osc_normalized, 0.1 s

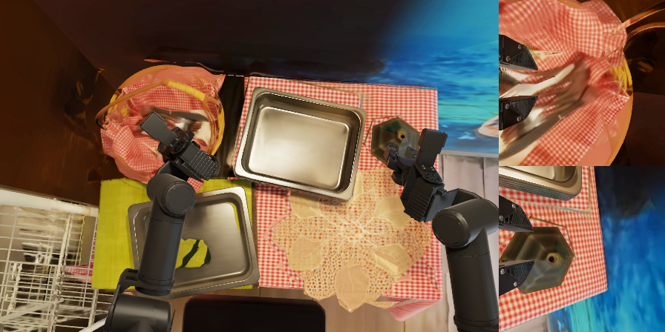R 637 -336 127, 60 -7 -80, -11 -99 1, 38. L 622 288 104, 37 46 -81, 82 -57 5, 36. Camera 376 40 1131, 18 2 -98, 8 -100 -1

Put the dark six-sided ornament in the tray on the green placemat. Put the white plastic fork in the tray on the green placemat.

[0.011, -0.013, -0.006, 0.000, 0.000, 0.000, 0.27, 0.003, -0.001, -0.011, -0.002, 0.009, 0.017, 0.36]
